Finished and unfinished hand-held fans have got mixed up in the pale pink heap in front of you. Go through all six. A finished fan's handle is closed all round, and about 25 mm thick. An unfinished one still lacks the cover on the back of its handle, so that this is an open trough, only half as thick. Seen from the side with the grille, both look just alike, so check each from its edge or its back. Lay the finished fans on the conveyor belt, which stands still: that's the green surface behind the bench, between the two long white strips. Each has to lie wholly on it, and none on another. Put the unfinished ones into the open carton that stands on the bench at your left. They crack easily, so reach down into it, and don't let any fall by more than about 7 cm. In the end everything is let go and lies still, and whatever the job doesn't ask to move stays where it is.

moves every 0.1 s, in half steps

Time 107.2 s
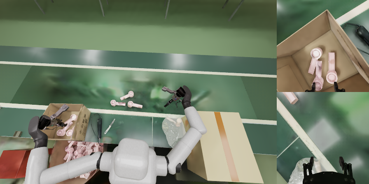C564 R579786351472596494567524571071e604705278 L340758299490597520584519449052e374689212

L504378520515498522500
L502376521517500523500
L502424513511500515500e514472485
L502474504e508480494
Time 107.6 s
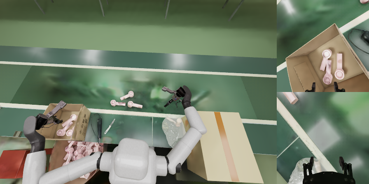C564 R579786351472596494567524571071e604705278 L341740302479594529581533452052e377685207

hold
hold
hold
hold
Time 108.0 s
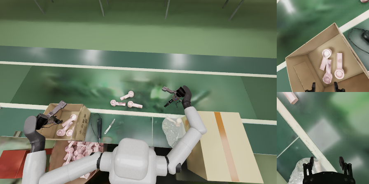C564 R579786351472596494567524571071e604705278 L341740302479594528581533452052e377684207

hold
hold
hold
hold
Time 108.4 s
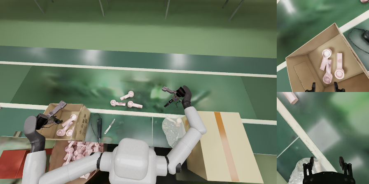C564 R579786351472596494567524571071e604705278 L341740302479594528581533452052e377684207

hold
hold
hold
hold
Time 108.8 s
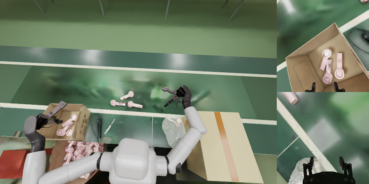C564 R579786351472596494567524571071e604705278 L341740302479594528581533452052e377684207

done
